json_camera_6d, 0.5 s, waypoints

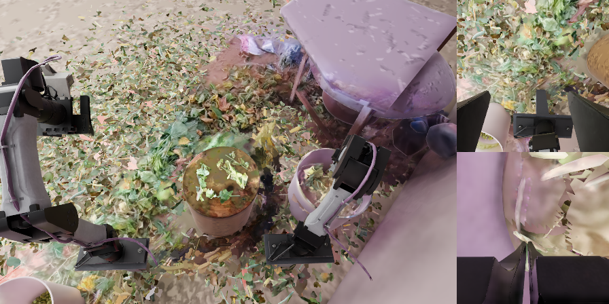R 468 77 1091, 47 37 81, -73 67 12, 2. L -433 -58 739, -5 1 100, 100 -4 5, 87. Camera 1218, 2 -50 -86
{"right": {"position": [0.468, 0.077, 1.091], "rotation": [0.496, 0.646, -0.580, -0.733, 0.670, 0.119], "gripper": 0.002}, "left": {"position": [-0.433, -0.058, 0.739], "rotation": [-0.038, -0.999, 0.007, 0.998, -0.037, 0.048], "gripper": 0.087}}

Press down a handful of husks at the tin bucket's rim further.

{"right": {"position": [0.408, 0.061, 1.055], "rotation": [0.605, 0.614, -0.506, -0.703, 0.711, 0.023], "gripper": 0.002}, "left": {"position": [-0.433, -0.059, 0.739], "rotation": [-0.038, -0.999, 0.006, 0.998, -0.037, 0.049], "gripper": 0.087}}
